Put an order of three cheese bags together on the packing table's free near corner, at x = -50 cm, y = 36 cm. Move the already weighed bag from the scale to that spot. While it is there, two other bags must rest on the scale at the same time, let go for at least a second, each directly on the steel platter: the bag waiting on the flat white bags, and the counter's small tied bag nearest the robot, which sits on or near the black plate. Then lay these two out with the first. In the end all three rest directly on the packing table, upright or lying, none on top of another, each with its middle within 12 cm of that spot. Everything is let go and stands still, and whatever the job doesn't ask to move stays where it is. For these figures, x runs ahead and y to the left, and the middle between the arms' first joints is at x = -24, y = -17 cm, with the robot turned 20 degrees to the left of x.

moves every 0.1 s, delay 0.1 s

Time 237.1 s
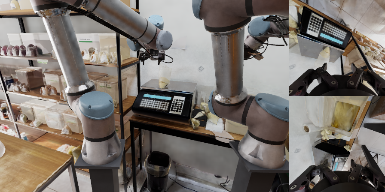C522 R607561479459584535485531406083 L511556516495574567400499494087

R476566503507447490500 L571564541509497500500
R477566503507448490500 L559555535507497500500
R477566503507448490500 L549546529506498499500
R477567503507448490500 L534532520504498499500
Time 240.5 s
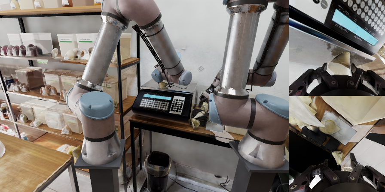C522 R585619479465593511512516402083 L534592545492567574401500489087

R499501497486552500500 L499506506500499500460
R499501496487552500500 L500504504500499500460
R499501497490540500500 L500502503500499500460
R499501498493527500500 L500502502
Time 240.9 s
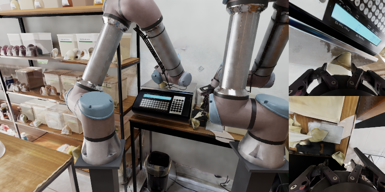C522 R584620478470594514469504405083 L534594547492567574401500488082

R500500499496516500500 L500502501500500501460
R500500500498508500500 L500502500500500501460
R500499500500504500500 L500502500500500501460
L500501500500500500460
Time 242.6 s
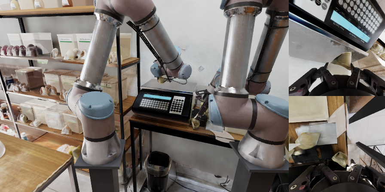C522 R581629480470594518450500414083 L530583542488568573401500484076

R485534507504501508500 L433466418501456500490
R488528506503501506500 L421474417502452501490
R490523505502500504500 L413479419502450501490
R492520504 L404483426502451501490
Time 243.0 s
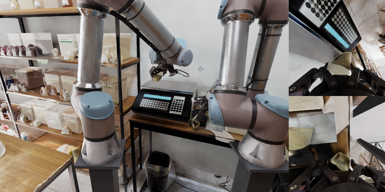C522 R577637481464591522449500414083 L516575523465568564412500452076

R493518504 L398485432502452501490
R493517504 L394488439501454501490
R493516504 L390490445501456501490
R495512503 L388493450501456501490
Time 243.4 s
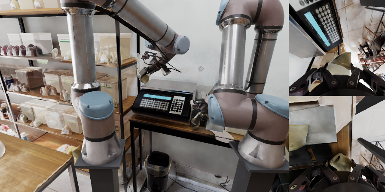C522 R575641482462590522449500414084 L493572506442568545438500421076

R496508502 L386494453501455501490
R498505501500501500460 L387497452501454501490
R498503500500501500460 L389498450500452501490
R499502500500501500460 L392501444500451500490
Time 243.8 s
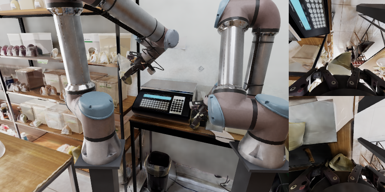C522 R574643483462590523449500414083 L466571494429567521471500404076

R499502500 L396503438500450500490
R499502499499500500460 L401506431500450500490
R500502499499500500460 L405509425500450500490
R500501499499500500460 L412512419500450501490
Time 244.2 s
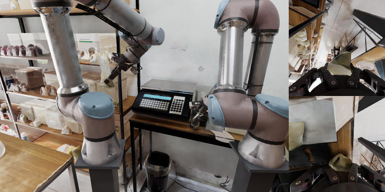C522 R574644483462590523449501414067 L440572479427567490512499401076

R500501499499500500460 L417514414500451501490
L424517409500451501490
L429519405501452501490
L436521401501453500490
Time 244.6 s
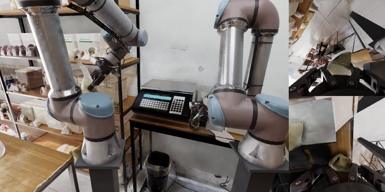C522 R574644483462590522449500414067 L420575459436567461551499414076

L441523398501454500490
L445524397500454500490
L448525396500454500490
L450526395500454500490
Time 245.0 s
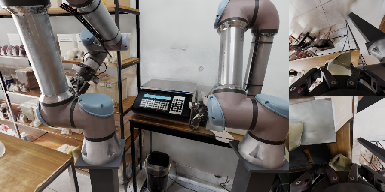C522 R574644483462590522449499414067 L405581435456567440580499440076

L452526394500454500490
L458527392500453501490
L463528391500453501490
L473529393500458501490
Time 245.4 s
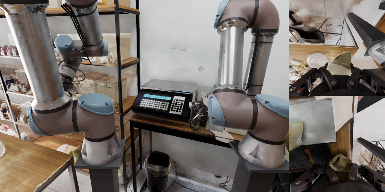C522 R574644483462590522449500414067 L394587409482567428597499475076

L481529396500464500490
L492529399500470500490
L499528402500475500490
L507527407500479500490
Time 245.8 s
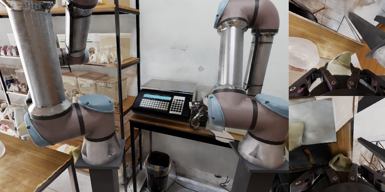C522 R574644483462590522449500414066 L389594384506567426600500507076

L513527411500482500490
L515523423500485500490
L515520434500488500490
L511514454500492500490
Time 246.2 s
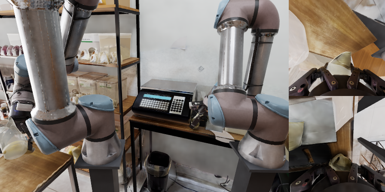C522 R574644483462590522449500414066 L391601363518567428597499523076

L507509471499495500490
L504504484
L501502492
L500500496
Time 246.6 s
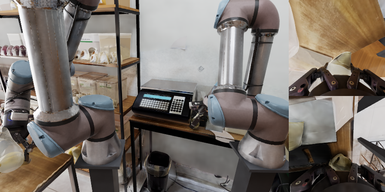C522 R574644483462590522449500414066 L394604354522567429596499528076

L500500498
hold
hold
hold
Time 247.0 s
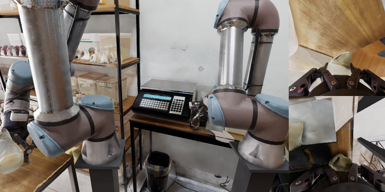C522 R574644483462590522449500414066 L394604353522566429596499529076

hold
R506489498 L499509501
R511478495 L500519501
R519462491 L500526501
R524449488 L500531500
R526438487 L500529500
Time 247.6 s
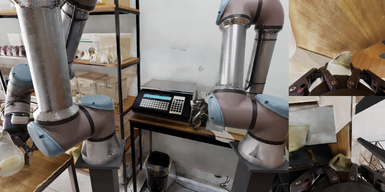C522 R576640482462590522449499414066 L394607353522566428596500529076

R525431487 L500526500
R521419491 L500523500
R517410494 L500520500
R512400498 L500514500
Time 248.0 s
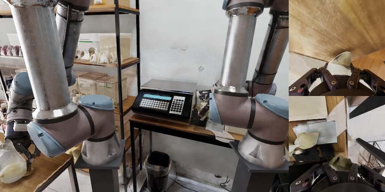C522 R582624479462590522449499414066 L394614354522566428596500529076

R508393501 L500509501
R497393511501499500490 L500505500501500500514
R487394520 L500503501501500500512
R468414538501494500490 L500502501501500500512
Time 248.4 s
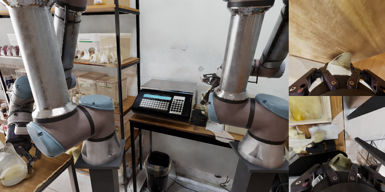C522 R585600480462590522449500414066 L394616353522566428596500528076

R451432553500491500490 L500502500501500500512
R438456565500488500490 L500501500500500500511
R429474573500486500490
R424487578500486500490 L498493508
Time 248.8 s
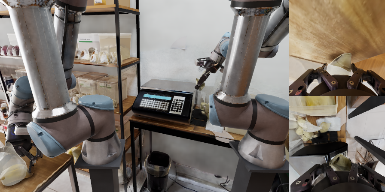C522 R575582491461590520455500411066 L394617353521567429596500528087

R422494581500486500490 L496486515
R420498582500486500490 L493474527
R420500582500486500490 L489465537
R419501582500486500490 L488456542
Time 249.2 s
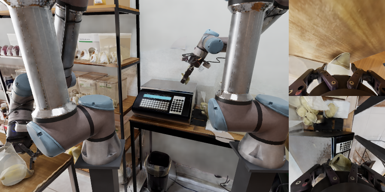C522 R557579510459590515465499406066 L393614356522566428596499528087

R419501582500486500490 L487449544
R420502581500486500490 L488444541
R420503581500486499490 L489441538
R426511573500487499490 L491445532
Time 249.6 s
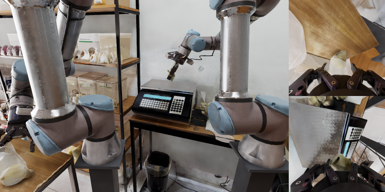C522 R537579530457590510477499403066 L390603366522566428596499528087

R431518565501488500490 L493451527
R445526549501491500490 L495464519
R456531536501494500490 L497477512
R471526522500497500490 L498487507
